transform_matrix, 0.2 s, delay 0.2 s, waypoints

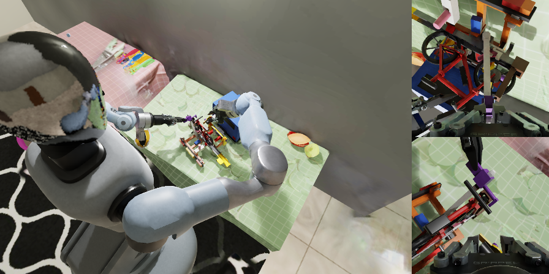R 548 89 161, -6 64 -77, 72 56 41, 28. L 458 168 162, 81 -38 -44, 14 87 -48, 10. Camera -15 -393 1122, 41 36 -84, 67 -75 0
right matrix: -0.695 0.716 -0.063 0.548 0.524 0.565 0.637 0.089 0.492 0.410 -0.768 0.161; gripper: 0.028
left matrix: -0.566 0.136 0.813 0.458 -0.330 0.866 -0.375 0.168 -0.755 -0.481 -0.445 0.162; gripper: 0.010

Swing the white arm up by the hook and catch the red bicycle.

right matrix: -0.694 0.717 -0.062 0.549 0.525 0.564 0.637 0.089 0.492 0.410 -0.768 0.161; gripper: 0.029
left matrix: -0.566 0.142 0.812 0.457 -0.316 0.872 -0.373 0.164 -0.761 -0.468 -0.449 0.165; gripper: 0.000
